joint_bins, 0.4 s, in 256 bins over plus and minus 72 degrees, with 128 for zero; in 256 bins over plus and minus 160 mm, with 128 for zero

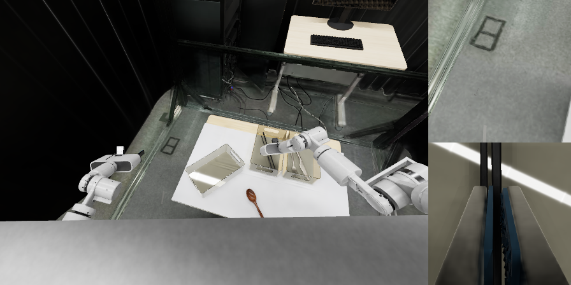R joints -58 79 56 -50 18 49 16, 570 -281 43, 44 4 -90, 10 -100 0, 3. L joints -82 -91 104 -98 18 44 -21, 524 411 132, 75 0 -67, 1 -100 1, 94. Torso joints 283. Base. Camera 60 -1 887, 56 2 -83, -1 -100 -3

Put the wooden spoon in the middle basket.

126 131 133 135 125 122 123 55 128 128 128 128 128 128 128 255 128 128 128 128
